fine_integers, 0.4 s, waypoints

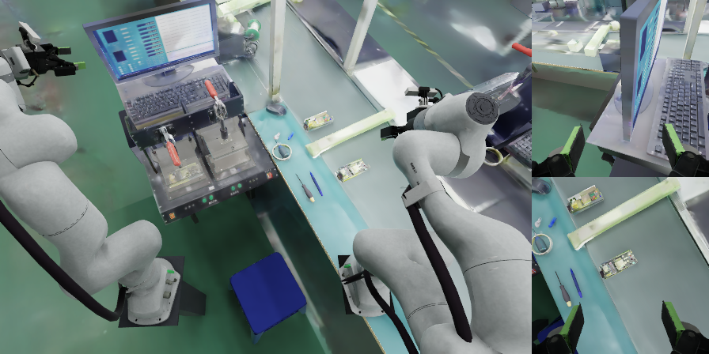R 346 -444 376, 45 1 -89, -2 -100 -2, 88. L 691 624 406, 66 -63 -40, -71 -70 -8, 88. Camera -179 0 1113, 47 -3 -88, -3 -100 1
34647,-44356,37603,-30409,312,-7293,8759,69077,62447,40624,21512,-9764,14631,8760

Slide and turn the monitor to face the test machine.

34647,-44356,37605,-30409,312,-7293,8760,69363,62352,40422,21513,-9752,14612,8737
